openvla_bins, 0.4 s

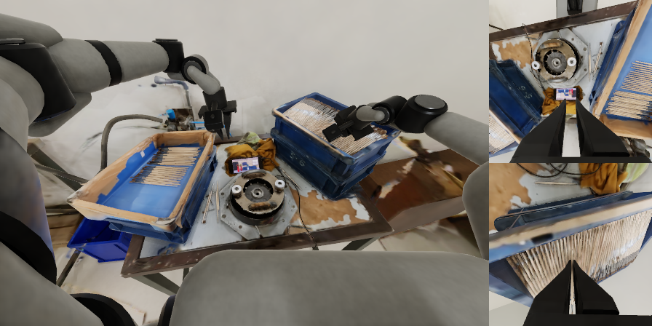R 333 -99 603, -3 28 96, -45 -86 24, 3. L -59 -83 522, 16 78 61, -99 15 8, 16. Base. Camera 607, 0 -70 -71

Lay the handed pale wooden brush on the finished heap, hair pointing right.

129 133 133 129 129 129 0 128 128 128 128 128 128 47 128 128 128
